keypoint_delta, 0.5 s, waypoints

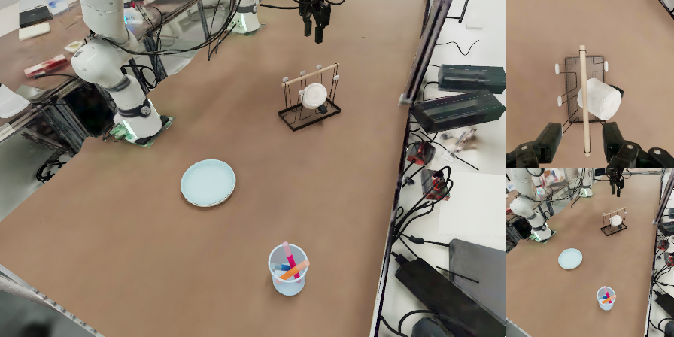R 156 420 932, 2 100 -3, 40 -3 -92, 46. Camera 738, -8 75 66, 99 11 0

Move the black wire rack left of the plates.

R509515496494498500495502510
